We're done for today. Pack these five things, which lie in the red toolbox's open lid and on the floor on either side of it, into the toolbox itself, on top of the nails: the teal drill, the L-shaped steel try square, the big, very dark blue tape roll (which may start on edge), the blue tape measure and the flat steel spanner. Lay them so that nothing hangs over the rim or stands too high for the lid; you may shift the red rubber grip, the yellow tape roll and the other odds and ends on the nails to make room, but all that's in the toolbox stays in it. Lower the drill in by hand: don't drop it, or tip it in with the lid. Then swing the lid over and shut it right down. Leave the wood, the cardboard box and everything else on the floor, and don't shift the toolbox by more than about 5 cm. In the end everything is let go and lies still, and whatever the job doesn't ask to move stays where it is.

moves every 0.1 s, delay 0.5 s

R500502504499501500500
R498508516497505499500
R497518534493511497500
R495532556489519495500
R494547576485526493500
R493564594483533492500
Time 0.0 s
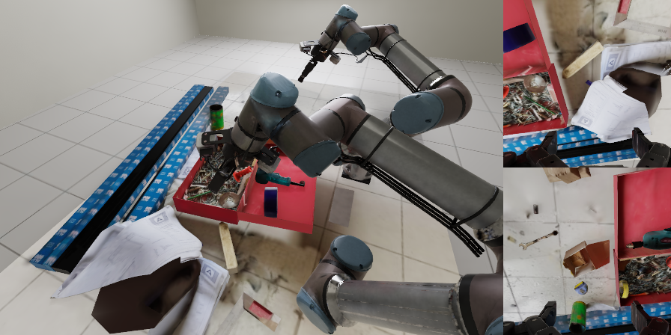C541 R560613536456588518459499409087 L480615367458589519460501408088

R494582605481539490500
R496569584485531492500
R498582587485534491500
R500594587485536489500
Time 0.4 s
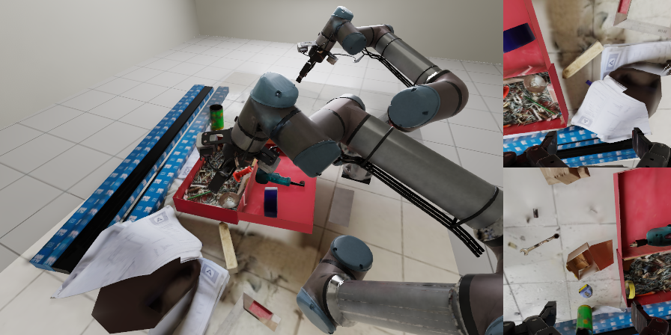C541 R559616541459589517455496411087 L480615367458589519460501408088

R501577569488529491500
R504592571488533490500
R506602569488535489500
R510615569488537487500
